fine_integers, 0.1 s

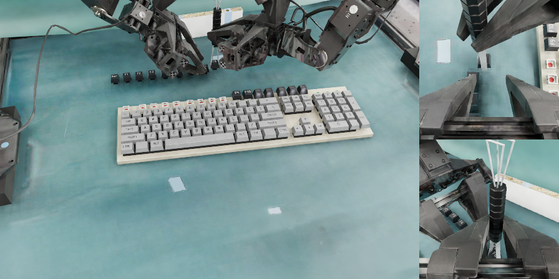R 147 15 108, 76 64 -12, 64 -76 -3, 11. L 138 46 46, -6 -73 -68, -100 7 1, 31. Camera -447 179 487, 65 -17 -74, -24 -97 1
14744,1522,10846,-19331,-6806,-16985,1083,13797,4617,4592,16616,-17791,7232,3117

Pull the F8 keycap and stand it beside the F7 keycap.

15694,801,9888,-19555,-6928,-17012,0,14908,3547,5098,16448,-17681,7472,3162
